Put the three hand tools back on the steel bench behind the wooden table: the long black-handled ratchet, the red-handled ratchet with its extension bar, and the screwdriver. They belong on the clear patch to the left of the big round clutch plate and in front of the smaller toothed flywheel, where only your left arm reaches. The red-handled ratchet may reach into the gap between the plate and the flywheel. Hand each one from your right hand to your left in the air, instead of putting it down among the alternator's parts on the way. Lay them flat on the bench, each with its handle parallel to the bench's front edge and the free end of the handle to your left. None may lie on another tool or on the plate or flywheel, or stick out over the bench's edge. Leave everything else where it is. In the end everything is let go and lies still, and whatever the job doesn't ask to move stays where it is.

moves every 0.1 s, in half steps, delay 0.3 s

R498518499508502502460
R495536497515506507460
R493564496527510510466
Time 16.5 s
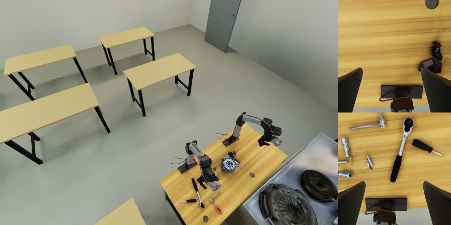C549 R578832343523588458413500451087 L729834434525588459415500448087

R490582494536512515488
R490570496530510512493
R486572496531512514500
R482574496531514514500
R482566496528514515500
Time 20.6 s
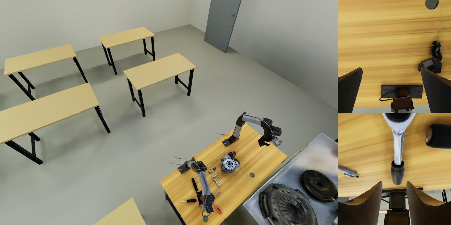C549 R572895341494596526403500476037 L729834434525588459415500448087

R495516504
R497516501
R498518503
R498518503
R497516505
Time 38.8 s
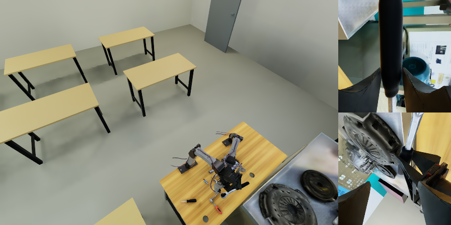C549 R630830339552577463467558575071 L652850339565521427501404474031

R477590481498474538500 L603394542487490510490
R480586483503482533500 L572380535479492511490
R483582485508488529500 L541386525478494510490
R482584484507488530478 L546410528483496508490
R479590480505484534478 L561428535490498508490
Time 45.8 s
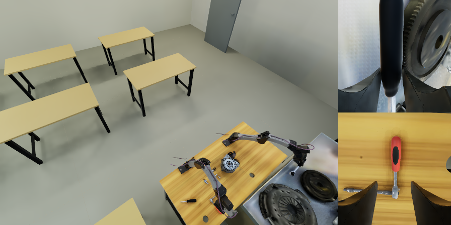C549 R612885312526591468420502440050 L826874400562571466543433440030

R473554521515502514500 L503458488487506494490
R473554521515502514500 L500460488489506495490
R473554521515502514500 L501460487489506495490
R478544517513502513500 L501454487488504493490
R484530511508500510500 L501450487486504492490
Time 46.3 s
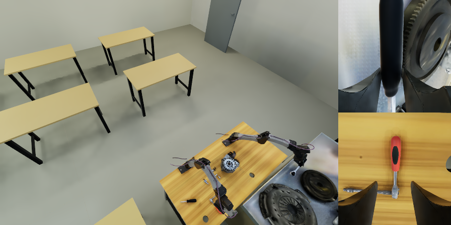C549 R612885312526591469420502440050 L827874400563570465542432440030

R491512506504500505500 L500446488486504492490
R495504504 L497450489487504494490
R496504502 L494442491489504495490
R496504502 L495438490487504494490
R496504502 L498434487485504491490
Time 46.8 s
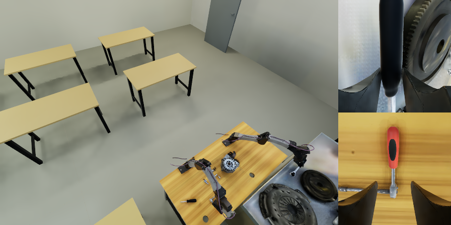C549 R609891314521594473420501441050 L828877399563570465542432440030

R496504502 L501440487485504491490
R496504502 L498446487488504493490
R496504502 L494444491489504495490
R498502503 L496438491488504493490
L501436487486504489490
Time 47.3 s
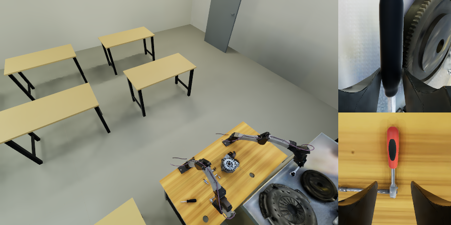C549 R609891314521594473419501441050 L828877399562570465543432440030

L501444487486504492490
L500448488486504492490
L497450489487504494490
L495452490489504495490
L494442491487504494490
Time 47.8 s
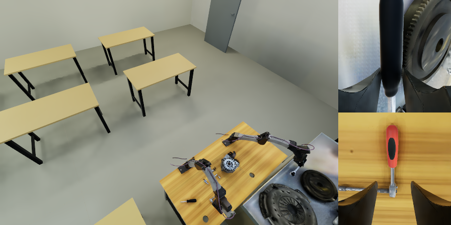C549 R609891314520594474419501441050 L828875399563570465542432440030

L497440489488504493490
L500500500500500500490
L500500500
hold
L499490497
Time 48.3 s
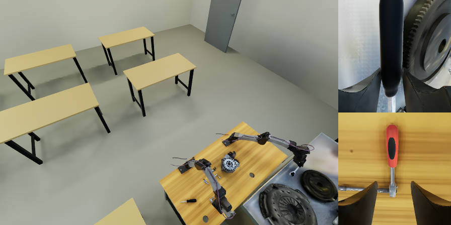C549 R609891314520594474419501441050 L828877400562571466543433440030

L499472494495502497490
L500466493493502496490
L502464492491502495490
L505460489491502492490
L505458489491502492490
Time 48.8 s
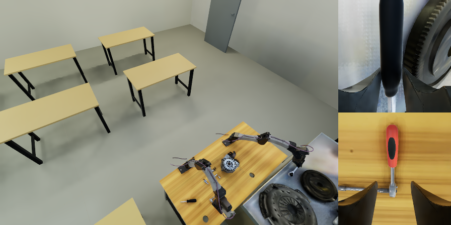C549 R609891314520594474419501441050 L827882401560573468545436438030

L504460490491502492490
L502460492491502495490
L500462493493502496490
L501454491491502495490
L507450488489502491490
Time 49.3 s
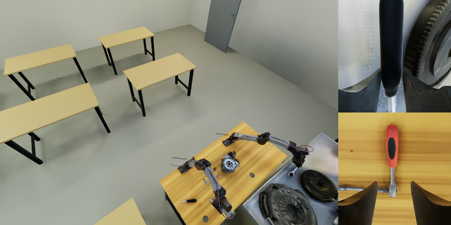C549 R609891314520594474419501441050 L828882401560573468545436438030

L506450490489500491490
L505452489489502491490
L504454490489502491490
L501456491490502494490
L494452494493502496490
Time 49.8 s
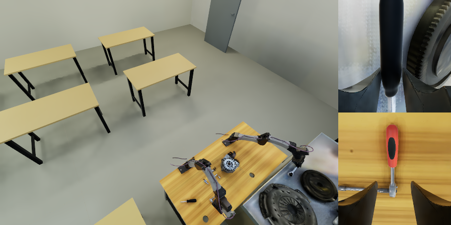C549 R609891314520594474419501441050 L827883401560574469545437437030

L501430491489502491490
L505424489487502487490
L507432488487502487490
L502442489489502491490
L498440492490502494490
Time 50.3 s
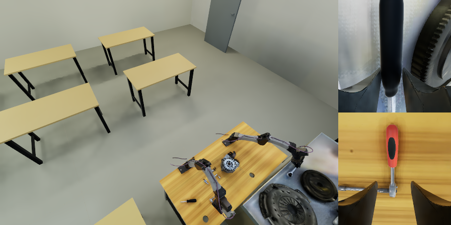C549 R609891314520594474419501441050 L827885401559575470546438437030

L498438492491502492490
L504434490487502490490
L506436487488502488490
L505436489488502488490
L504438490489502491490
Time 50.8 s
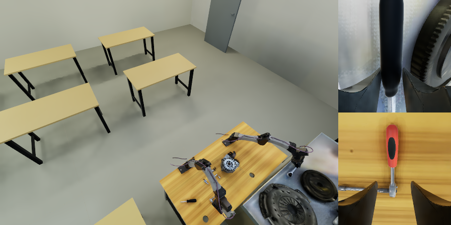C549 R609891314520594474419501441050 L827885401558575470546438436030

L501440491489502491490
L502438489489502491490
L504440490489502491490
L502440489489502491490
L505440489487502490490
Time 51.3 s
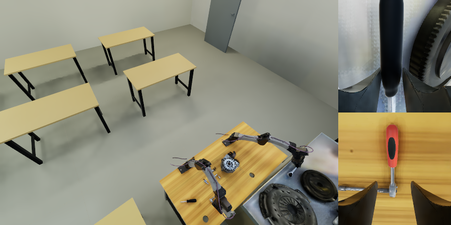C549 R609891314520594474419501441050 L827884401559575469546438437030

L505442489487502490490
L505444489489502491490
L498448492490502494490
L500446493490502494490
L502444489489502491490
